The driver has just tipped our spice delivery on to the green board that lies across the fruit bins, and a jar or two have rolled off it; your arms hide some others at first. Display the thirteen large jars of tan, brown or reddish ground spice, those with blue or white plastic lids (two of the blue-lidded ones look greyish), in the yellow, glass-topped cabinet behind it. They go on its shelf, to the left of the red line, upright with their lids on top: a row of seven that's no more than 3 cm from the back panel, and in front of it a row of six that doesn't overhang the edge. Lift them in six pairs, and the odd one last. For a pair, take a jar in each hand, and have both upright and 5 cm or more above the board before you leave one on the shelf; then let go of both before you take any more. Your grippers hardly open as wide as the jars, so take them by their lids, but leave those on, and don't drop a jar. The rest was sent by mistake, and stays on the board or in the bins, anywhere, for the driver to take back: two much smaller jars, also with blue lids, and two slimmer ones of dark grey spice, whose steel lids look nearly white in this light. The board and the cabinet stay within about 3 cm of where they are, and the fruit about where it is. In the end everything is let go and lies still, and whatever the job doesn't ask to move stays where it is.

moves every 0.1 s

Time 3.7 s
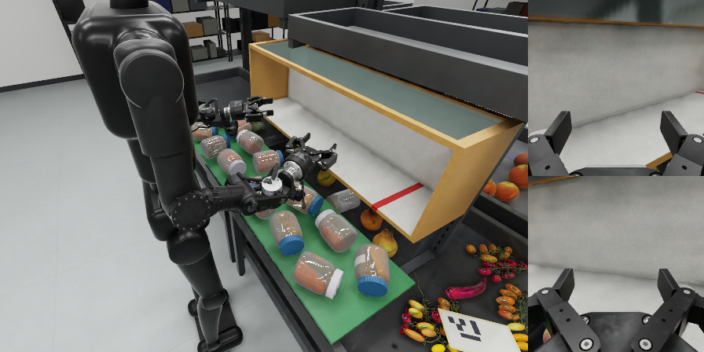C539 R548615428562492578578509439087e459600346 L509614492599485502496486599088e389600474

R501504498496498500500 L496504504500501504500
R501508496491496500500 L492509507500501507500
R503513492485493500500 L485515513500501511500
R503516490482490500500e526487468 L481519516499502515500e478486529
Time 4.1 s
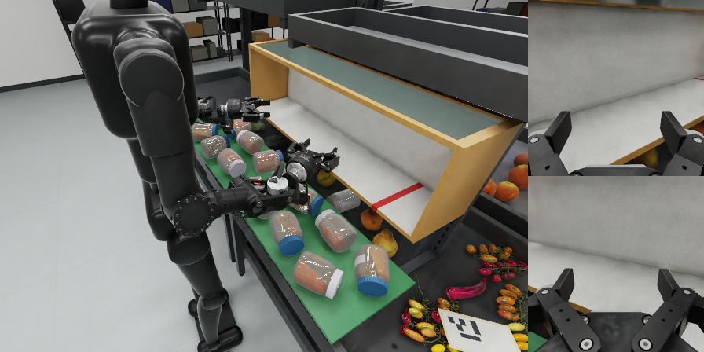C539 R549619426556505583583501444087e463598340 L505618496600498501499488599088e385598478

R504519487477489499500e532482464 L476522521499502520500e474481534
R504523485473487499500 L472526521501503523500
R503522484472487500500 L468526523501502526500
R504521483472488500500 L465527525500502528500
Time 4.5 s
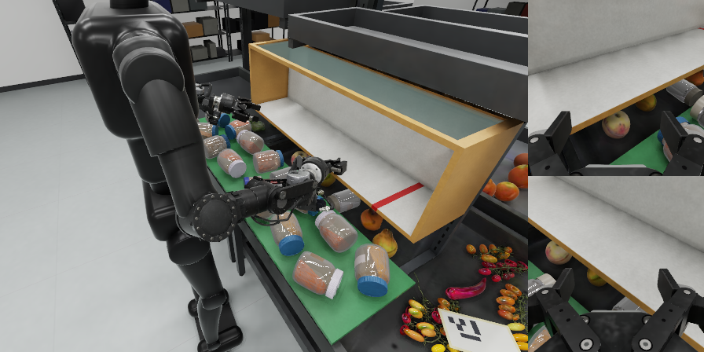C539 R550629419541538583591484462087e476590329 L493629505594533497506490599088e376590490

R503519483472488499500 L464524525500501528500
R503519482472488499500e538470487 L463523525501500528500
R501518481472488499500e540467491 L462520524502500528500
R501518480471488499500 L461519524502499528500
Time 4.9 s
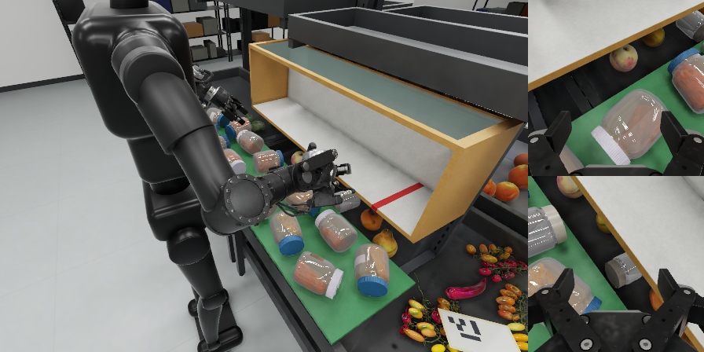C539 R551637411528569566595473487087e490580326 L477639514572569498509494599088e374580502

R500516480471489499500 L461517524501498528500
R501515480471490499500 L460516523501498528500e517439560
R499514479471489499500e534469515 L456515527503499529500
R499513479472489499500e538460520 L449516532504499532500e542423552
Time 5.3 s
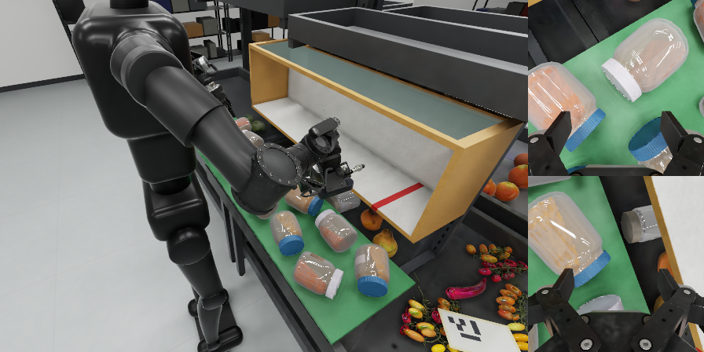C539 R549644403520591536595473514087e503569331 L460646520539592497507500600088e381561521

R500512476471490498500 L454511533505498529500
R501511476471490497500 L460507529504498526500e552448522
R499508481475491498500 L464504528504498524500e553454515
R500506483478492497500 L467502529505498523500e554460509
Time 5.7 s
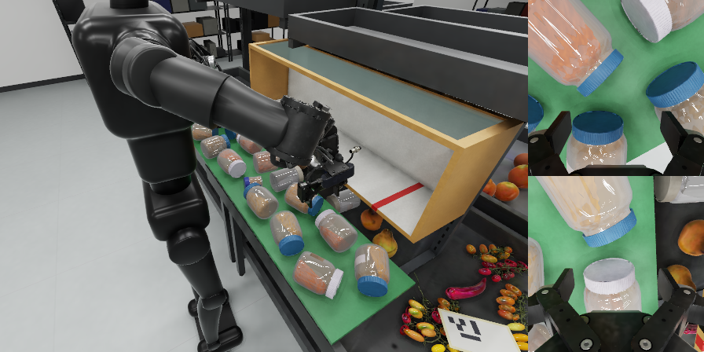C539 R548649394520598502592480535087e514556344 L446650525509600498506502600088e397544530

R501503488483494497500 L474499527505498519500e547468504
R500502492488496498500 L482497524505499514500e539476500
R501500496494498499500 L495496515504500506500
L502498505
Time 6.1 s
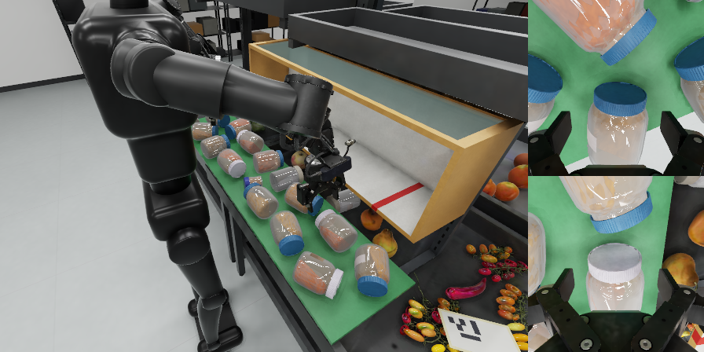C539 R548649392523597489590484541087e517551352 L439650532494600502504498600088e409536531

hold
hold
hold
R502508499 L500508498
R504516497 L500516496
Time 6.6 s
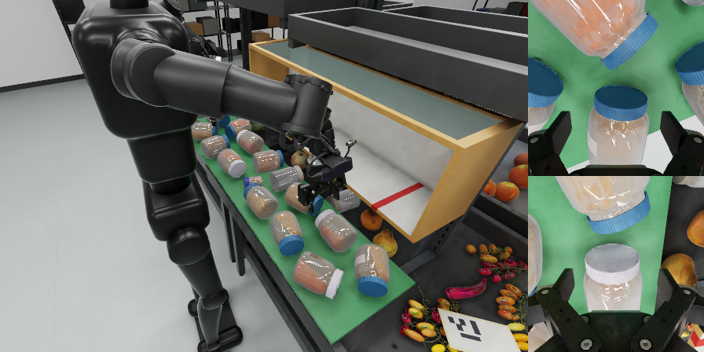C539 R549651392523597490589483542087e517552353 L440651532494600503504498600088e411537531

R504522495 L497522495
R503524495e499507513 L496523497e518510497
R503523496e499505515 L495522499e520508497
R506519496 L497520501
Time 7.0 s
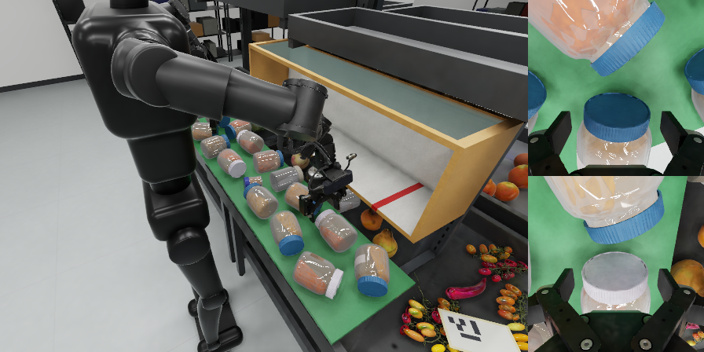C539 R551660391522597490590484542087e516556357 L439660531494600503504498600088e416542530

R505517498 L498518500
R502518497 L496518498
R501511497499500500460 L497511498499500501460
R500505498499500500460e500498506 L498504499499500501460e505501499
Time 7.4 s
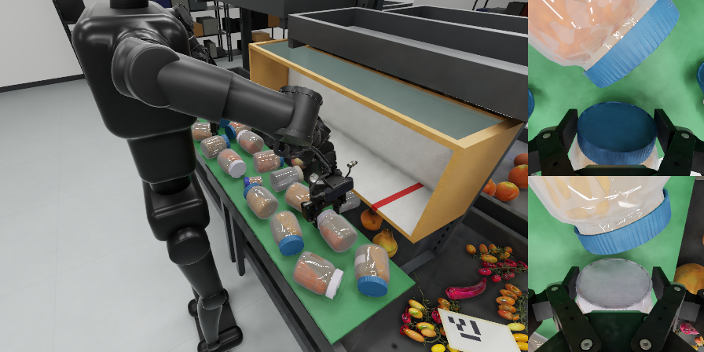C539 R552665390522597489590484541074e515559360 L439665531494600502505498600073e419545529

R500501499500500500460e501496504 L498500500500500500460
R500501499500499500460 L498500500500500500460
R500501499500500500460 L498500500500500501460
R500500498500500500460 L498500500500500501460
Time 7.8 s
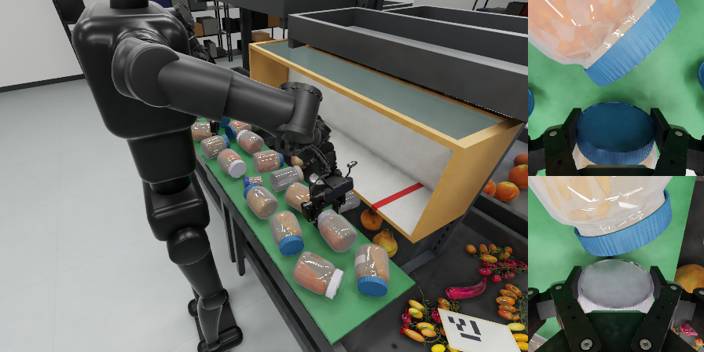C539 R552665390522597489589484542072e515558361 L439665531493600502505498600070e420545529

hold
hold
hold
hold
R500490499 L500490500
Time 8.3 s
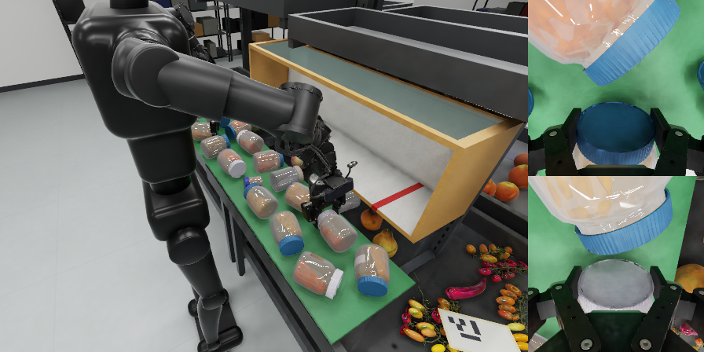C539 R551665390522597489590484542072e515557360 L438665530493600502505498600070e419544529

R500480499 L500481500
R503468504504501499490 L504471503501499497490
R503462507508502499490e507465483 L507465503501498494490
R504458514517506499490e503464470 L516463506503497486490
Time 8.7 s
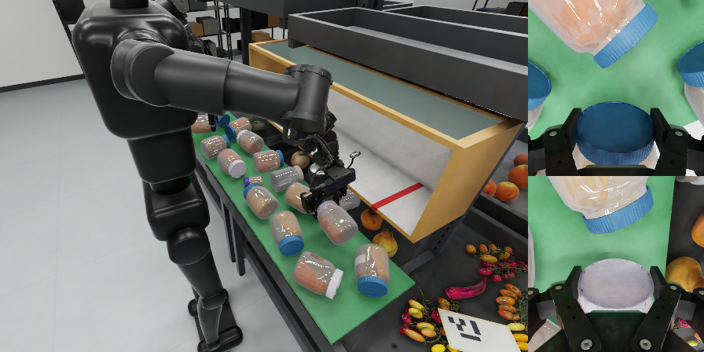C539 R550653391521598497591482537072e517548353 L439654531499600503503497600070e412536530

R505457518523509498490 L525463508504496478490e464472500
R503454522527512498490 L532458509505494475490e460474497
R500453525528512498490 L535453510506494476490
R500453527528512497490 L542451510507494475490
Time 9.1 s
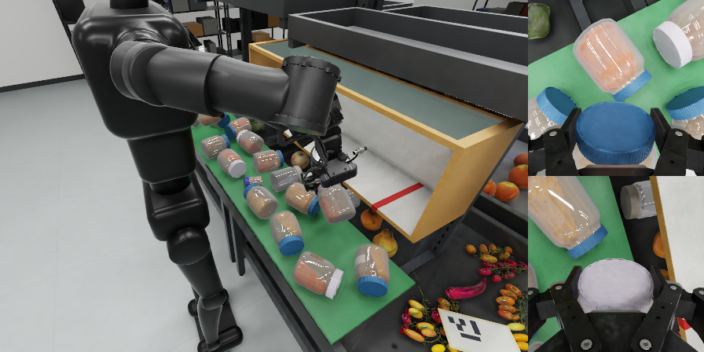C539 R551635399526592529594470512072e514541335 L452637534532594512493490599070e397527529

R500453528528513497490 L545452510507494474490
R501455531528513498490 L547456510506494474490
R503457532528514499490 L549458510507495474490
R507463535527514499490 L551463509507495473490
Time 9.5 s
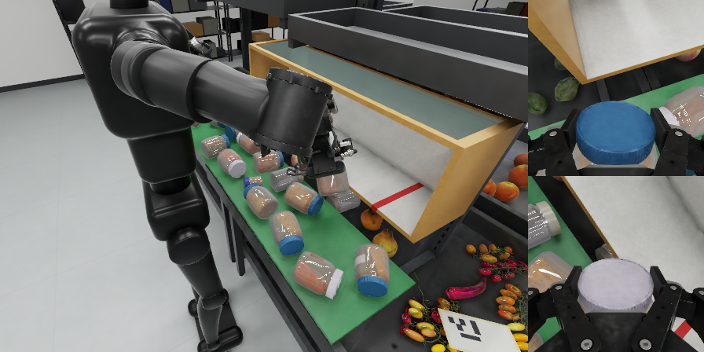C539 R551619411537574557593469480072e509542325 L471620538562574525479485597070e392526528

R510468537527514499490 L552468507506494472490
R514476541528513500490 L551476505505494472490
R517483544528513500490 L550480504506494473490
R521492542526513500490 L544488503506493475490e536537505
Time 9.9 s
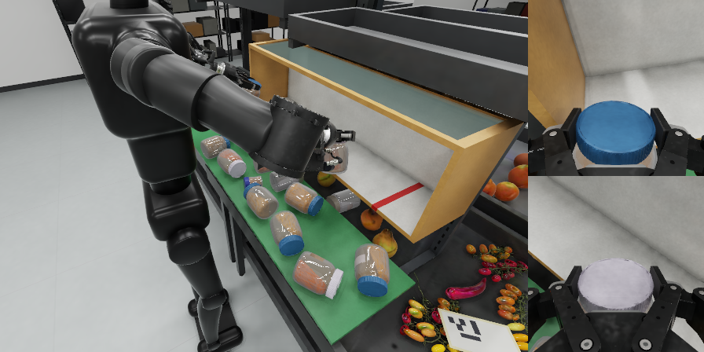C539 R557611425548551571587480455072e509550327 L489611541581545537465487593070e402531530

R520495542525513501490 L542493502505493476490e536545501
R518498535521511501490 L533500501504492481490
R515498531518509501490 L529501500504492485490
R512498522513507501490 L523500499503494488490
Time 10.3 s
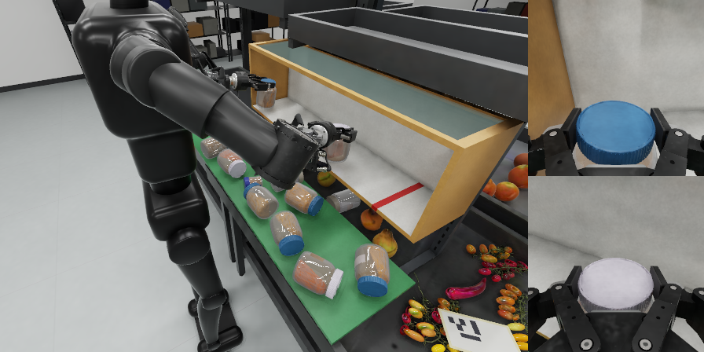C539 R564611440560528575578498438072e509566339 L506609541587516547454492588070e412551529

R508497518510506500490 L512501504502492491490e465572479
R505497509505503500490 L501504509501493495490e475547483
R501497505 L495504510499494498490e488521491
R502496501 L497502504
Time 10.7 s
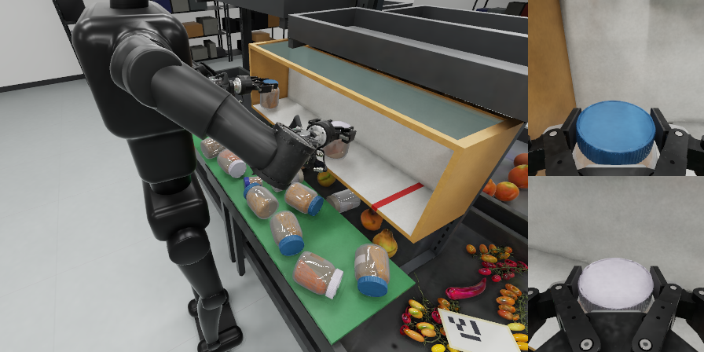C539 R565612443563525574576502435072e508569344 L507610543584511553448493585070e404567524

R502495501 L501497500
R502495501 L502496501
R502495501 L502496501
R501496501 L502496501
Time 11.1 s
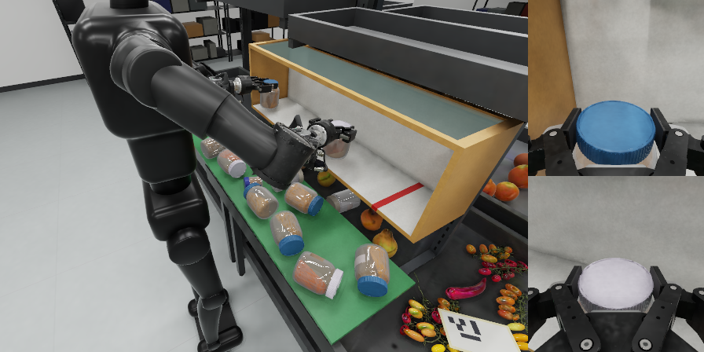C539 R566611443563524574576503435072e508569344 L507610543584511553447494585070e404567524

R501497501 L501497500
R500498501 L501498500
hold
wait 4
R507502508 L510502505501500499490
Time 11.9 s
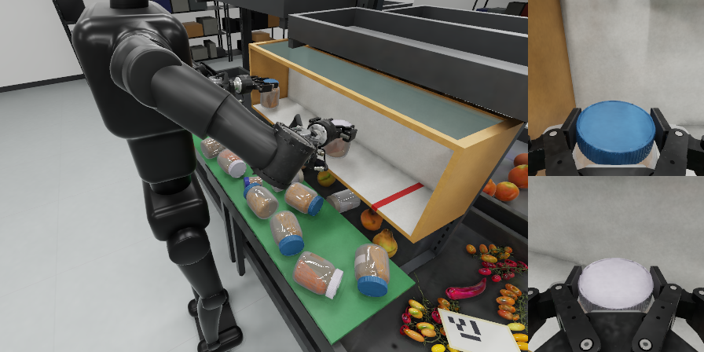C539 R566611444563524574576503435072e509570345 L508610543584510553448494585070e405568524

R515505517 L519504511501500498490
R523506527 L530505518501500497490
R528507533501501499490 L536506522502500497490e525521485
R525505529 L533504520e523519485
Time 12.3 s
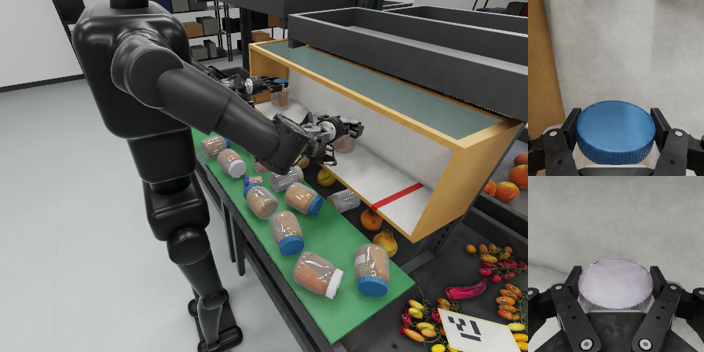C539 R575613455563523574576503435072e509572358 L521612550585506552448494585070e413573520

R520504523 L525506516
R517504518 L520506512
R514505517 L518504511
R509507511 L512506508
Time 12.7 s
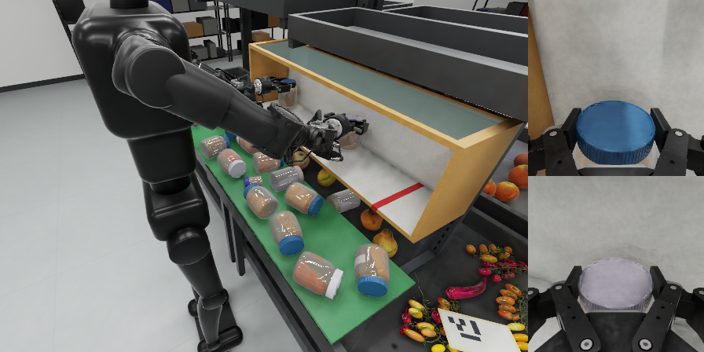C539 R581615462563522574576503434072e507572371 L528614555585506552448494585070e421576516

R505508506 L507508505
R503506502 L503506501
R500506500 L500506500
R499506499 L498506499
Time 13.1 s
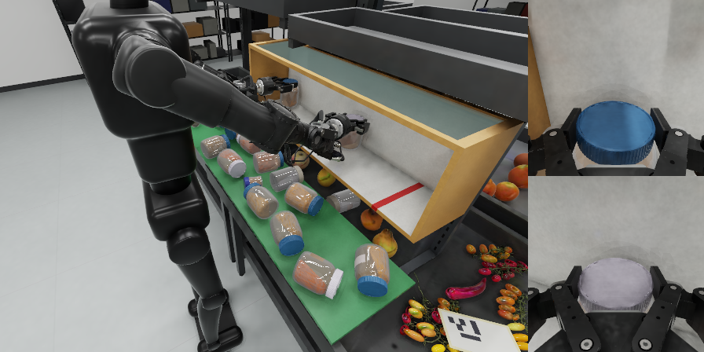C539 R582616463564521574575503434072e505573376 L530614556585504553448494585070e423577515

R499506499 L498506499
R499506499 L498506499
R499506498 L498506499
R499505498 L498506499
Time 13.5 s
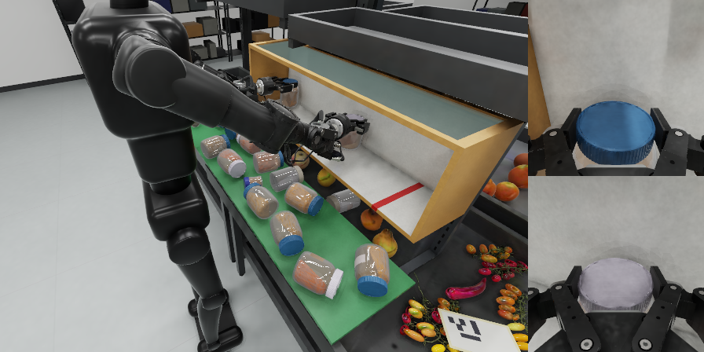C539 R582616464564521574575503434072e505573376 L530614556585504553448494585070e423577515

R499505498 L498505499
R499505499 L498505499
R499505499 L499505499
R499505499499500501515 L499505500500500501519
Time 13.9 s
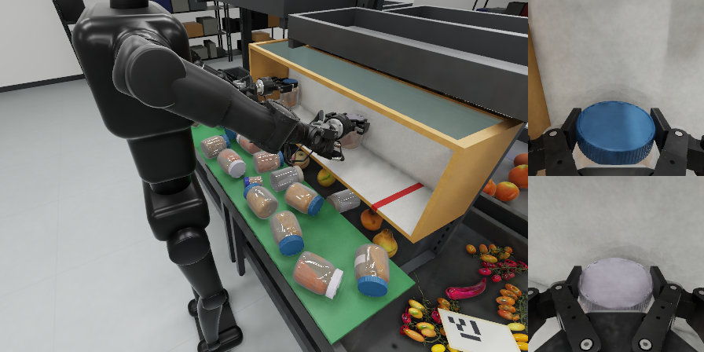C539 R582616464564521574575503434072e505573376 L530614556585504553448494585070e423577515

R499505498499500501515 L499505500500500501519
R499505498499500501514 L499505499500500501516
hold
hold
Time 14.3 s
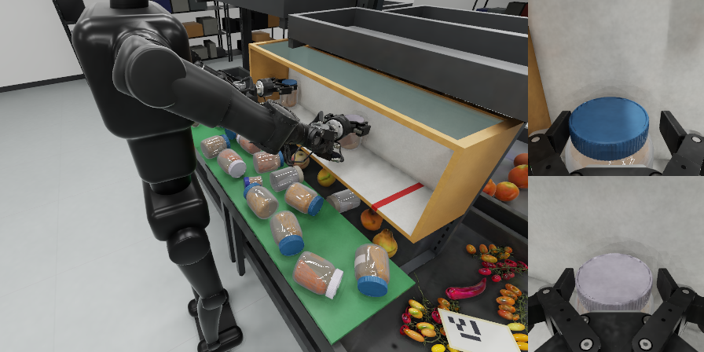C539 R582617463563523574575503434086e505573374 L530616556585505553448494585086e422577515

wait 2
R495498494 L491497495
R489496488 L482494490
R482495479 L472495484501501501500
R477495475 L467496481502503501500
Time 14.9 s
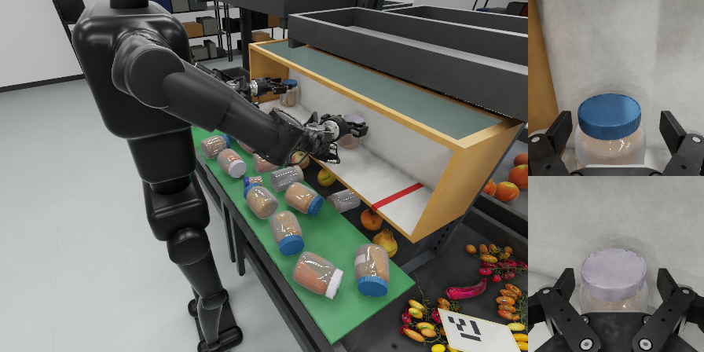C539 R578615459564522574575503434086e508573365 L524613552585505553448493585086e416576518

R478500468495494498500 L470502476509509506500
R480505465491489496500 L475507474516515511500
R485509456487487494500 L476511477520517513500e472488508
R484512453485485493500 L475512481522518513500e473488507
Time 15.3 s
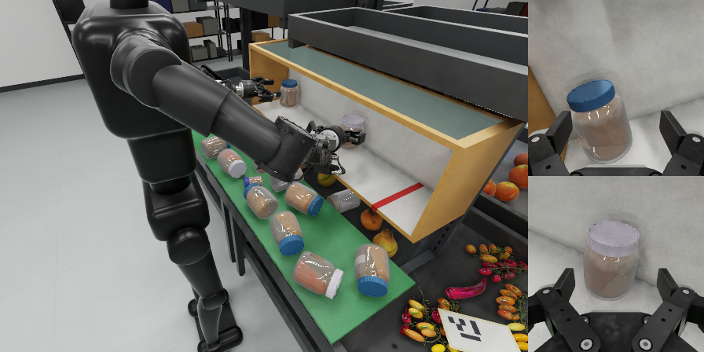C539 R571616445555528579583492445086e510568347 L514615541593507537467469589086e405571522

R487515448483484493500 L473514487521518513500
R487516447483483493500 L472514490521518513500
R489514446483484493500 L472514492521518513500
R490514447483484493500 L472514492521519514500
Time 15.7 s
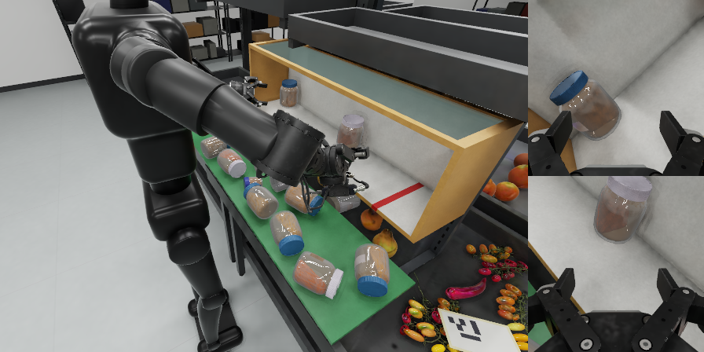C539 R565623421537545581592471474086e509557331 L502620535598519511504437577086e397561526

R490513448483484493500 L472514494521519514500
R491514446482485493500 L472513496522519513500
R491514446482485494500e492484481 L472514497522519513500
R491513446482485494500e492487484 L472514498521518513500
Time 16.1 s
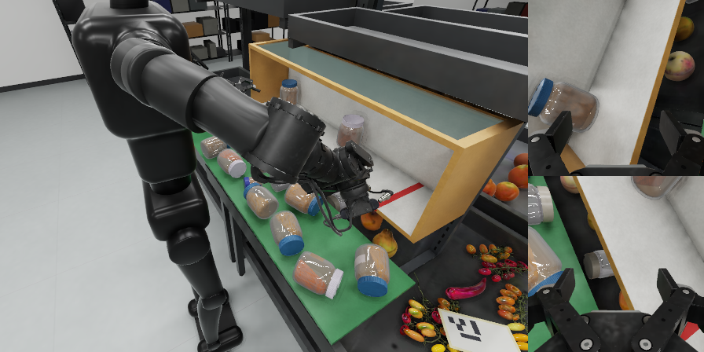C539 R560629400523562575591459505086e507549323 L490626533592538493536421549086e393552528

R491513446483486494500 L472514498521518513500
R490514446482486495500 L472514498521519513500
R491513446482486495500 L472514498521519513500
R492513447482485495500 L472513499521519513500
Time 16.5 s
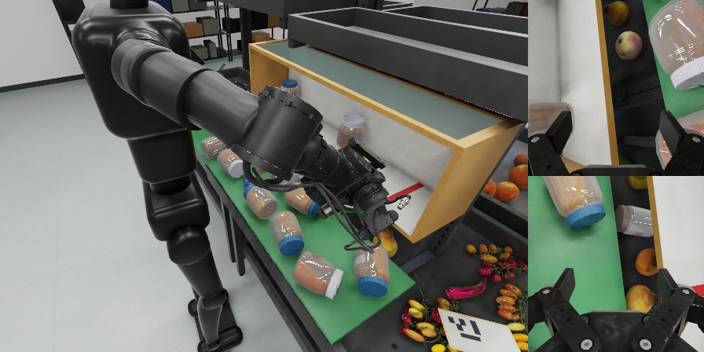C539 R556635378514579560584458535086e505544319 L479632531579559483561421510086e391545529

R491514446482485496500 L472514499520519513500
R491514447482486497500 L473515500520519512500e494491499
R491515447482486497500 L473516499520520512500e495494499
R491515449483486498500 L473517499520520512500
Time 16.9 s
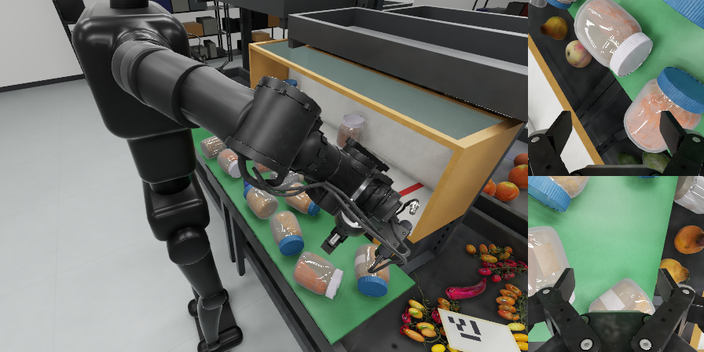C539 R552641357507591540571467562086e504541317 L468639529561578482571437468086e390542529

R492515455485487499500 L474519500520520512500
R493516459486489499500 L475519499520520512500
R494514468488491499500 L478517499517517510500
R494513473490492500500e504499505 L482515498514515508500
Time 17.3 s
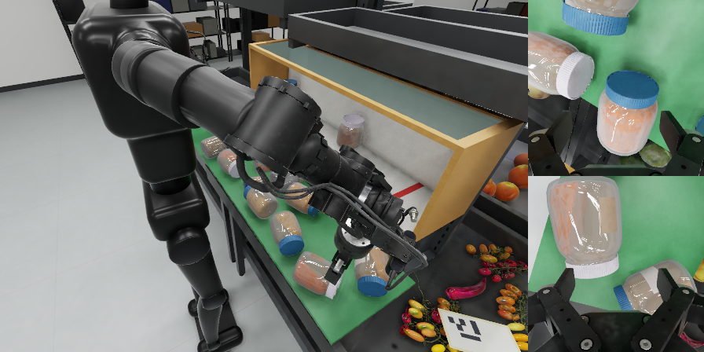C539 R549647343504597524561479576086e504542317 L459646529544589490567459438086e390541529

R496510480493494500500e505498505 L487511499510511506500
R498506485495495499500 L491508498507508504500
R500503494497497499500 L496504500504504502500
hold
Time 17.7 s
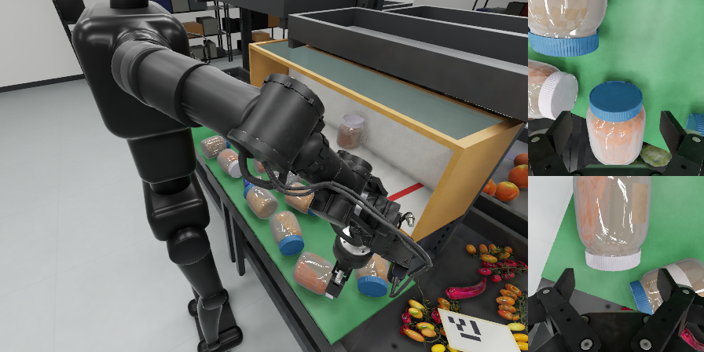C539 R548650336504599516556485581086e505542319 L454650528537593495561471427086e391542529

hold
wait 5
R500508501 L503507500
R500516503 L506515500
R499522503 L507520500
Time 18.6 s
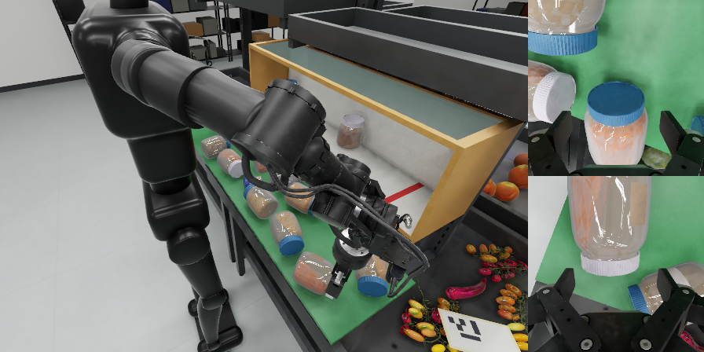C539 R548654338504599516555484582086e506544320 L456653528537593496561472426086e393545529

R499523502 L507522499500501500500
R499522501 L507521499
R498522501 L507520499
R498520502 L507518499
